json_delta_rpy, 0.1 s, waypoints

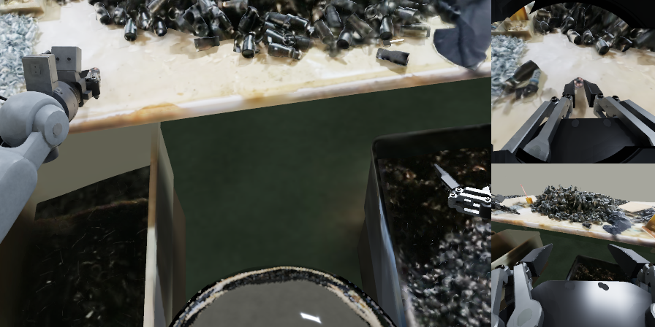R 418 -319 103, 92 28 -28, 30 -95 1, 98. L 750 291 9, 81 -11 -57, -14 -99 0, 20. Camera 0 0 854, 51 1 -86, -10 -99 -7

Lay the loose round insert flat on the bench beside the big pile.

{"left": {"position": {"x": -8.4, "y": -38.4, "z": 21.5}, "rotation": {"roll": 0.1, "pitch": -0.2, "yaw": -0.3}, "grip": 0.00}}
